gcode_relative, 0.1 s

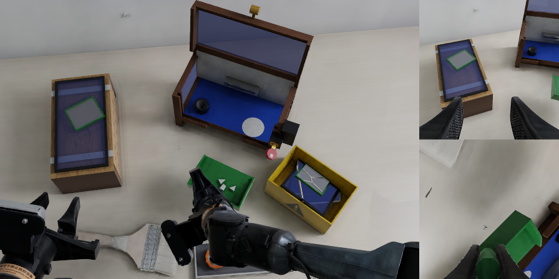R 291 -1 105, 54 6 -84, 79 31 53, 15. L 257 225 280, 85 -24 -47, -29 -96 -2, 42. Camera 4 33 950, 44 -6 -89, -13 -99 0

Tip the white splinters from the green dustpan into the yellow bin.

T1 G91 G1 X-8.7 Y-3.5 Z4.5 A0.0 B-0.1 C-1.2 S0.0
T2 G91 G1 X0.0 Y0.0 Z0.0 A0.0 B0.0 C0.0 S42.3
